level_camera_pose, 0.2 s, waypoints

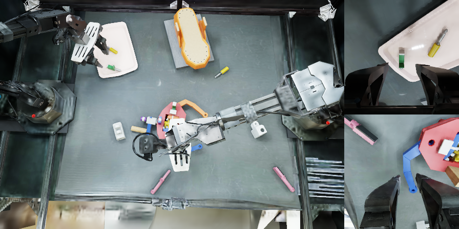R 36 858 131, 1 100 -1, -6 1 100, 22. L -240 875 459, 25 96 -8, 32 -1 95, 45. Camera 937, 1 96 28, 100 -1 0
R509715283501600499494501600022 L440719365525596492532499595045

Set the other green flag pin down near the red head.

R509715283501600499494501600021 L440721364524597491533501594045
